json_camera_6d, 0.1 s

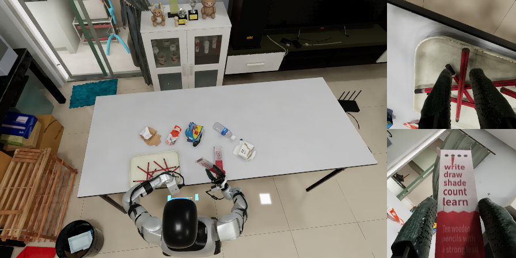R 93 212 1101, -58 -81 -10, 72 -46 -52, 42. L -126 290 1186, 8 26 96, -90 43 -4, 18. Camera 1185, 0 -54 -84
{"right": {"position": [0.093, 0.212, 1.101], "rotation": [-0.373, 0.374, -0.849, 0.722, -0.458, -0.519], "gripper": 0.042}, "left": {"position": [-0.126, 0.290, 1.186], "rotation": [0.421, 0.866, -0.270, -0.903, 0.428, -0.035], "gripper": 0.018}}

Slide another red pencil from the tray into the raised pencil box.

{"right": {"position": [0.094, 0.212, 1.101], "rotation": [-0.373, 0.374, -0.849, 0.722, -0.458, -0.519], "gripper": 0.000}, "left": {"position": [-0.126, 0.294, 1.197], "rotation": [0.415, 0.869, -0.271, -0.906, 0.421, -0.036], "gripper": 0.017}}
